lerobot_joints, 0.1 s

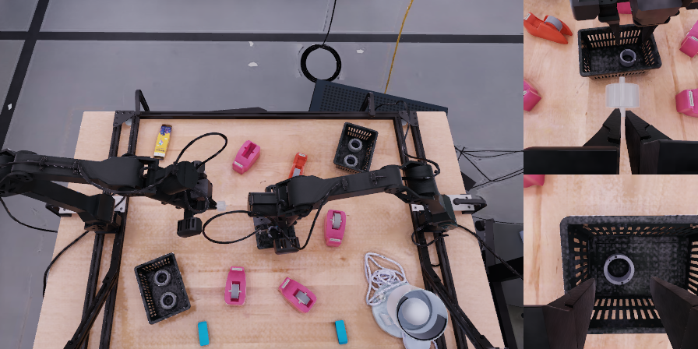R joints 3 125 104 -60 -1 -5, -27 -8 77, -2 17 -99, 99 14 0, 42. L joints 0 64 48 -35 0 0, -1 157 173, 0 -64 -77, -100 0 0, 3. Camera -302 61 1060, 40 -3 -92, -1 -100 3
{"right_j1.pos": 3.3, "right_j2.pos": 124.7, "right_j3.pos": 103.9, "right_j4.pos": -59.9, "right_j5.pos": -1.1, "right_j6.pos": -4.8, "right_grip.pos": 50, "left_j1.pos": 0.3, "left_j2.pos": 63.9, "left_j3.pos": 48.5, "left_j4.pos": -34.9, "left_j5.pos": -0.1, "left_j6.pos": -0.5, "left_grip.pos": 4}

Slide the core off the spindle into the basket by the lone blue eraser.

{"right_j1.pos": 3.3, "right_j2.pos": 124.3, "right_j3.pos": 106.4, "right_j4.pos": -62.8, "right_j5.pos": -1.1, "right_j6.pos": -4.8, "right_grip.pos": 57, "left_j1.pos": 0.3, "left_j2.pos": 63.9, "left_j3.pos": 48.5, "left_j4.pos": -34.9, "left_j5.pos": -0.1, "left_j6.pos": -0.5, "left_grip.pos": 0}
